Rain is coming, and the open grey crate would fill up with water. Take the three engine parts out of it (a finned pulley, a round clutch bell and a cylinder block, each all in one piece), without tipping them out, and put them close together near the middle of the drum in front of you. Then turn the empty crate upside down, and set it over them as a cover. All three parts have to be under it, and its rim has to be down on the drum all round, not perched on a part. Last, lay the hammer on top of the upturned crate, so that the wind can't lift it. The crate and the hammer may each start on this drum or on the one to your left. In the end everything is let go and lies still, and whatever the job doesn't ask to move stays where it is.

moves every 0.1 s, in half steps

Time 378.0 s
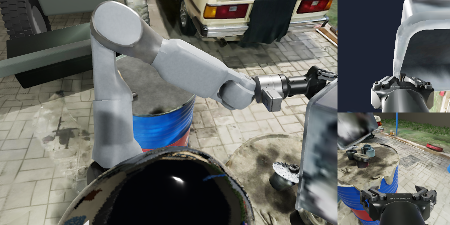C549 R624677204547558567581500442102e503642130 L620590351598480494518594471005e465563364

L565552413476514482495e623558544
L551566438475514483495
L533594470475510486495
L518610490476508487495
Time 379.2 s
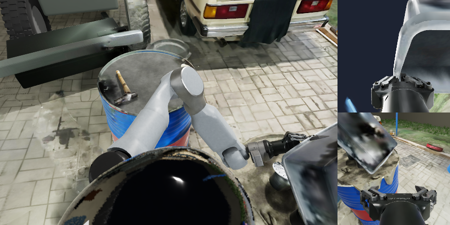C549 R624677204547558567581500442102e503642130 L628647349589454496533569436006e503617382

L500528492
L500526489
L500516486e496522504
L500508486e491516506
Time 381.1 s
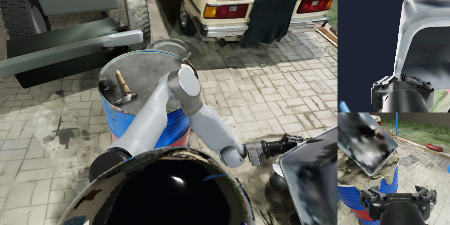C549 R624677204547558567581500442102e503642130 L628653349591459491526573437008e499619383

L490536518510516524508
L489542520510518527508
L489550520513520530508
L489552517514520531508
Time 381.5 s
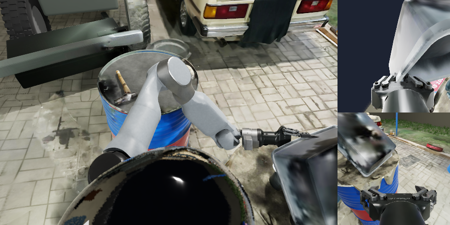C549 R624677204547558567581500442102e503642130 L626657353594476476505580440022e491611386

L489552517513518530508e460480508
L491538508508512520508e475498508
L496524501503504508508
L497516494
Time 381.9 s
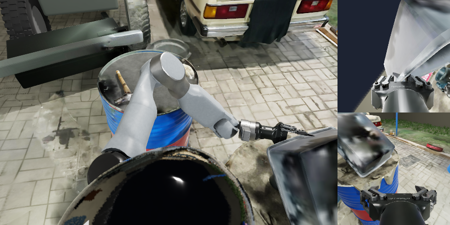C549 R624677204547558567581500442102e503642130 L625661356594486469494582444029e487609387

L497516494500502503508
L497514494
L500512497
L500508500
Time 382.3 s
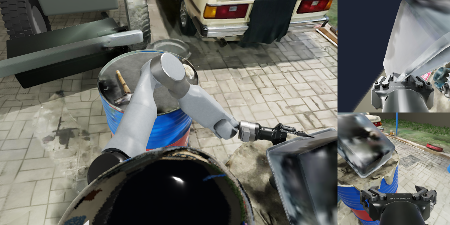C549 R624677204547558567581500442102e503642130 L625663355594487469492582444031e487609387

L500506500
hold
hold
L500500500500500500508
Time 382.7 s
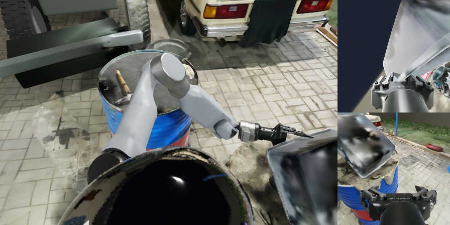C549 R624677204547558567581500442102e503642130 L625663355594487469492582444031e487609387

hold
hold
hold
hold
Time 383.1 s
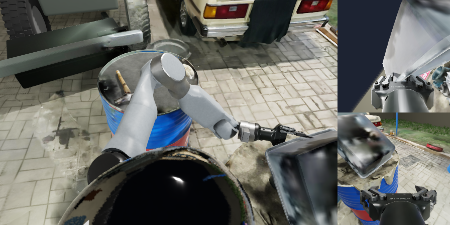C549 R624677204547558567581500442102e503642130 L625664355594488469492582444032e487609387

L496520518500500506540
L491542537500502514540
L493546552501502516540
L500534554501500513540e479520510
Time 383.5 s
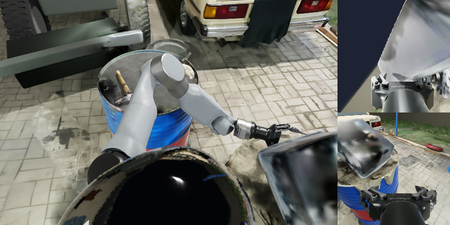C549 R624677204547558567581500442102e503642130 L623673360594498465481581444079e487610387

L504532550500500514528e479526510
L507532547499500513515
L510530538500500511500
L510538535500500514500
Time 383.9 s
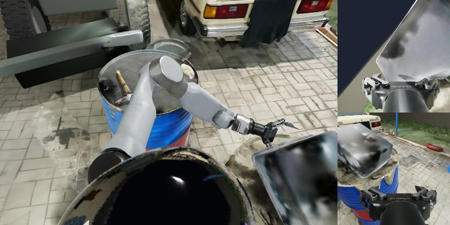C549 R624677204547558567581500442102e503642130 L624681366593507464473578444101e486613388

L503544528500502514500e494530506
L501546527500502514500e489538508
L500546528499500513500
L503540525500500511500
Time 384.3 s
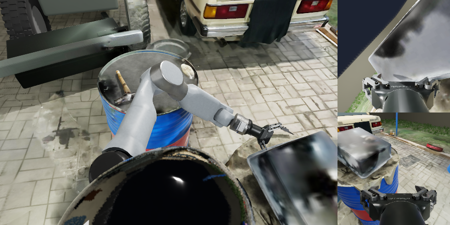C549 R624677204547558567581500442102e503642130 L623695369590520461460573445101e486619388

L501540521500500514500
L501540521500500514500e501522501
L501538518500500511500e499526501
L503532520499500510500
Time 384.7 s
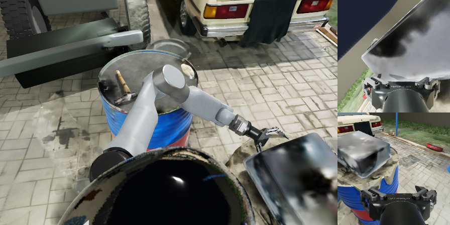C549 R624677204547558567581500442102e503642130 L622706371586530459451568446101e488623388

L501522518
L503512517
L496504524
L490496532e479512507
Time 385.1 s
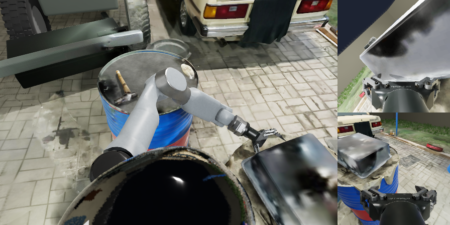C549 R624677204547558567581500442102e503642130 L621710372585531458449567446101e489625388

L487488541e472510508
L486488542
L487480538
L489476537
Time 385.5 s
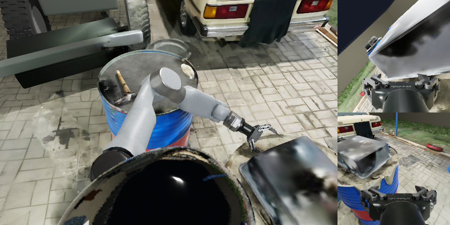C549 R624677204547558567581500442102e503642130 L617709379585531458449567446101e484626389

L489468540
L484466541
L481458544e460494508
L480454545e458494508
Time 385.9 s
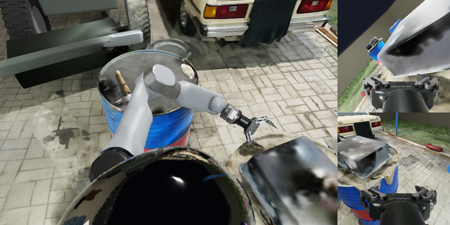C549 R624677204547558567581500442102e503642130 L613704385585531458449567446101e480625390

L479448549
L477442551
L464460547507494507500
L450482538514494517500
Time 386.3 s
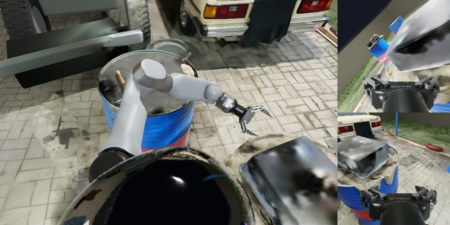C549 R624677204547558567581500442102e503642130 L606695395585537462447567447101e470620391

L418492534520494528500e409468500
L397492541524492538500e395466494
L387482548527490541500
L384482542530492544500
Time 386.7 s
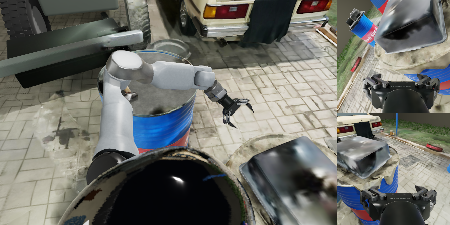C549 R624677204547558567581500442102e503642130 L587696403573563474433559455101e453613390

L377486546530490544500
L377488546528490543500
L380488546524492538500
L378488548522492537500
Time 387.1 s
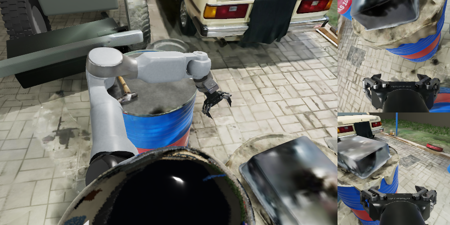C549 R624677204547558567581500442102e503642130 L556695415545589496417541462101e439609386

L377490552520492531500
L380490549518494527500
L377494549514494523500
L380492546513496518500
